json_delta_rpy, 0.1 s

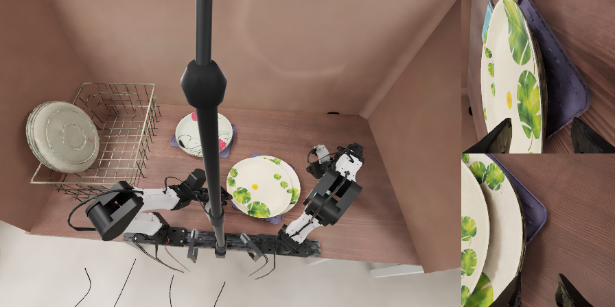R 317 -371 120, 41 34 -84, 46 -88 -12, 21. L 156 -13 77, 11 -84 -54, -29 49 -82, 43. Camera -180 -30 964, 54 2 -84, 8 -100 2

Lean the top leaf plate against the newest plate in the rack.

{"right": {"grip": 0.20}, "left": {"position": {"x": 2.0, "y": -7.6, "z": -3.8}, "rotation": {"roll": -0.3, "pitch": -0.1, "yaw": 0.2}}}
